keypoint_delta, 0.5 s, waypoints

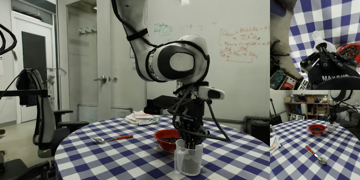R 169 232 485, -1 100 -1, -41 1 91, 6. Camera 294, 0 8 100, 100 0 0

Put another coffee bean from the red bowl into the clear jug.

R499494501500501510505500499
